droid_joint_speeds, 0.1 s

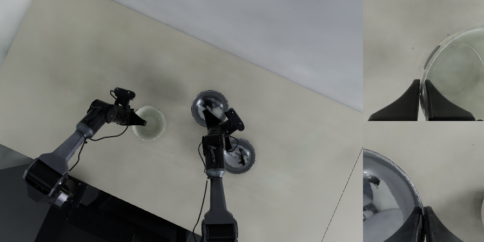R joints 28 124 -96 -14 51 68, 457 -116 98, 35 -5 -94, -53 -84 -15, 5. L joints -9 107 -67 -21 50 -3, 345 182 90, 6 -27 -96, 9 -96 28, 4. Camera 373 -3 1327, 3 1 -100, 42 -91 0

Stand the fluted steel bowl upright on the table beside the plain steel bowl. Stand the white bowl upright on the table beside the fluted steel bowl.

[0.23, -0.24, 0.39, -0.12, -0.09, 0.32, 1.00, 0.31, 0.10, -0.02, -0.03, 0.01, 0.27, 1.00]
